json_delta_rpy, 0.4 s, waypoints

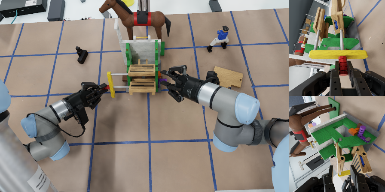R 519 -68 178, 60 68 -42, -59 2 -81, 39. L 531 182 89, 61 -73 -30, -43 2 -90, 20. Camera 175 -20 791, 40 4 -91, -2 -100 -5

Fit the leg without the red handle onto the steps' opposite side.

{"right": {"position": {"x": -0.1, "y": 0.1, "z": -0.1}, "grip": 0.45}, "left": {"position": {"x": 0.2, "y": -5.5, "z": -0.2}, "grip": 0.00}}
